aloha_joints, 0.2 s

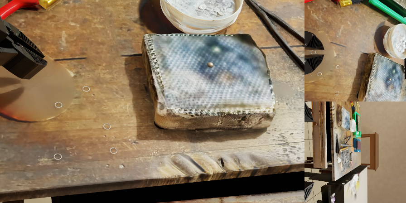R joints 21 -30 -95 -146 -51 77 66, 264 -445 230, 89 37 -25, 38 -93 -1, 94. L joints 82 126 87 -90 75 49 -21, 596 196 36, 41 -48 -78, -76 -64 0, 8. Camera 1 -2 708, 66 5 -75, 23 -96 14
[1.430, 2.204, 1.520, -1.574, 1.304, 0.863, -0.369, 0.08, 0.374, -0.527, -1.650, -2.557, -0.894, 1.349, 1.143, 1.00]

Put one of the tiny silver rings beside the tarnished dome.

[1.401, 2.206, 1.534, -1.575, 1.313, 0.881, -0.383, 0.05, 0.374, -0.527, -1.650, -2.557, -0.894, 1.349, 1.143, 1.00]
